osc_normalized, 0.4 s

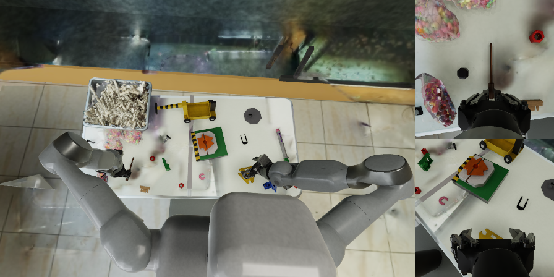R 356 -154 128, 27 31 -91, 75 -67 0, 89. L 283 468 20, -5 1 -100, -13 -99 0, 13. Camera 70 47 1388, 32 0 -95, 5 -100 1

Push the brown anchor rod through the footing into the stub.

[0.000, 0.000, 0.000, 0.000, 0.000, 0.000, -1.00, 0.028, -0.363, 0.258, 0.005, -0.028, 0.129, 1.00]
